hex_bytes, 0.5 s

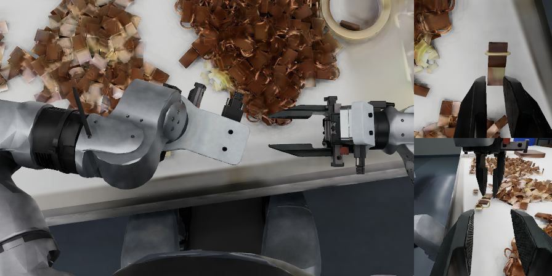R 70 620 56, -100 1 0, 0 1 100, 32. L -40 646 57, 17 98 -2, -31 3 -95, 14. Camera 715, -3 100 8, 100 3 0

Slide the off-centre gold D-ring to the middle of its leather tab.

7B18049357E481B8189897A08267B18428A567CFFF
